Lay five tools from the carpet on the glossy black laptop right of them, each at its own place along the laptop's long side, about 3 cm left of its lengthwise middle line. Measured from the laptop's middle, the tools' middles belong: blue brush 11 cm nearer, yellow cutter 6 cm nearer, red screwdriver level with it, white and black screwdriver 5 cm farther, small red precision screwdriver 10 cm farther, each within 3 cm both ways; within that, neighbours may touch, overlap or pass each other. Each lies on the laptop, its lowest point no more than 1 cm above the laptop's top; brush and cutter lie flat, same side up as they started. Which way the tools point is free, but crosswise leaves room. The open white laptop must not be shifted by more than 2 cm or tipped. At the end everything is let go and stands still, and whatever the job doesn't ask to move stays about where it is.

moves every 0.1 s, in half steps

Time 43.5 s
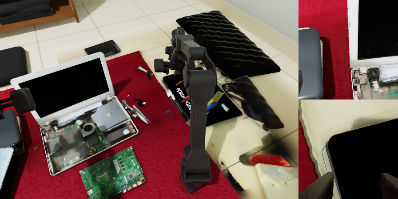C550 R521660431485592535598510515034 L392608338468566568591501541086

R433488551520434500500
R434488545522436499500
R437486540522440499500
R442488535522446499500
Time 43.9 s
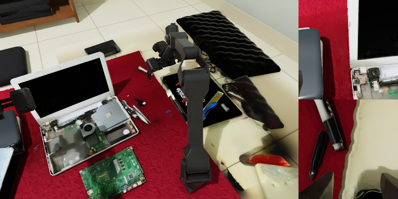C550 R508658440468587538582505557034 L392608338468566568591501541086

R447490530520452500500
R456492524518458500500
R465492518516468499500
R472494512512476499500
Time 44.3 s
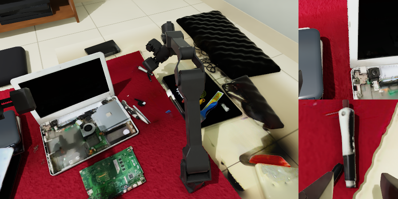C550 R500657444458582539564497576034 L392608338468566568591501541086

R483498508508486498500
R493498504504494499500
hold
hold
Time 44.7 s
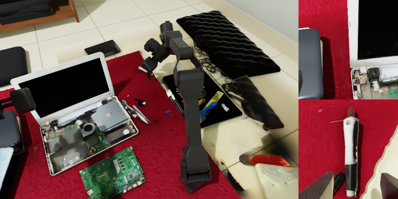C550 R498657445456581539561495579034 L392608338468566568591501541086

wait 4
R499510504
R495522507498498498500
R491528508
R489528508499496496500
